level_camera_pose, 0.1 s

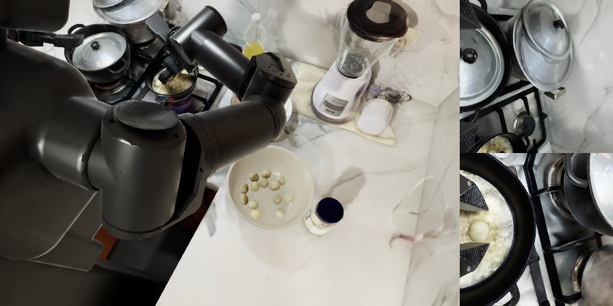R -215 778 676, -41 85 34, 64 0 77, 39. L -461 618 711, 50 58 64, 77 2 -63, 103. Camera 870, -1 90 44, 100 1 0
R446694419459585534564500577039 L385654428550558564577502437103

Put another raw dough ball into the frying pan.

R447690420459585534564500577040
